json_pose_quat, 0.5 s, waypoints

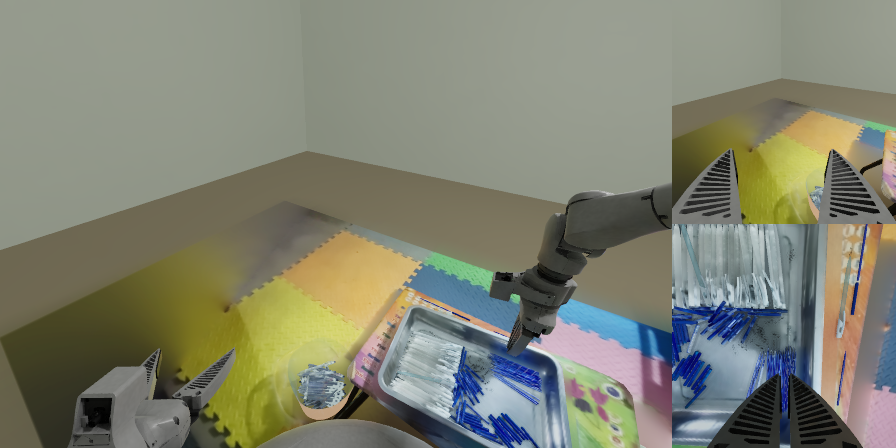R 465 -420 75, 0 0 -100, 87 -49 0, 9. L 336 271 231, 93 3 -35, 3 -100 -1, 119. Base. Camera 35 25 677, 87 0 -50, 0 -100 1
{"right": {"position": [0.465, -0.420, 0.075], "rotation": [0.000, 0.862, 0.507, 0.001], "gripper": 0.009}, "left": {"position": [0.336, 0.271, 0.231], "rotation": [0.013, -0.823, -0.008, -0.568], "gripper": 0.119}, "base": [0.000, 0.000, 0.000]}

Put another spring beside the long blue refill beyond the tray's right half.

{"right": {"position": [0.403, -0.365, 0.049], "rotation": [-0.004, 0.846, 0.533, 0.003]}, "left": {"position": [0.336, 0.271, 0.232]}}
